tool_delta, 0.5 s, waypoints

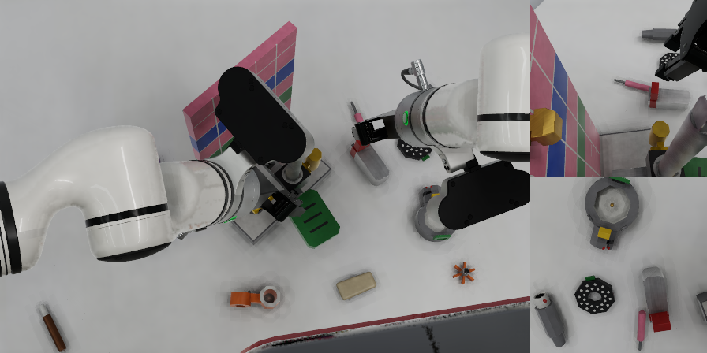R 140 706 339, -13 91 40, -94 2 -35, 37. L 16 692 258, 34 86 37, 67 6 -74, 40. Camera 831, 0 93 36, 100 0 0

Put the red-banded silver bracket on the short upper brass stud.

R507500545492520481499 L500500500500500500501
